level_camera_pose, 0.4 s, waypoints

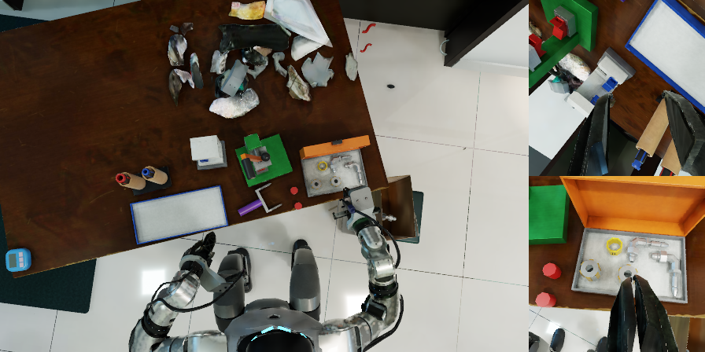R 212 1062 70, -24 57 78, 96 1 28, 0. L -142 1035 -51, 19 77 61, -67 56 -49, 38. Camera 1189, 0 99 10, 100 0 0
R553766267476557578596501528000 L464759237519577561433556451038

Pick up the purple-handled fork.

R553766267476558578596501528000 L471763242544574551466566433038
